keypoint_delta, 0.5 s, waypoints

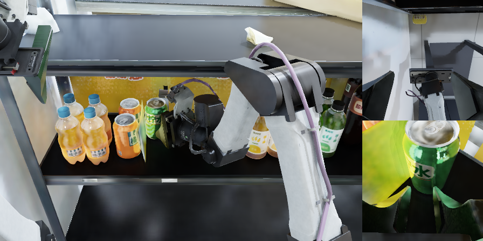R -47 521 682, -69 19 70, 71 1 70, 34. L -274 258 438, 2 90 44, 100 -1 -3, 87. Camera 566, 0 58 81, 100 0 0

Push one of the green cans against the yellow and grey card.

R494499500506498507500498499 L500500500
